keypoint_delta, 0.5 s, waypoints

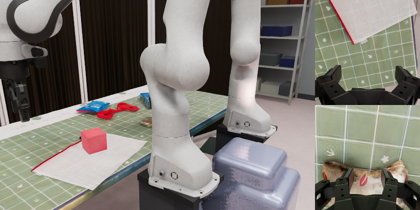R 20 436 1174, -1 100 -1, 85 0 -53, 44. L -382 255 700, 0 100 0, 62 0 -79, 85. Camera 467, 0 31 95, 100 0 0

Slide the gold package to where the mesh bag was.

R443515411506500496498499501 L500500500500500500500500500
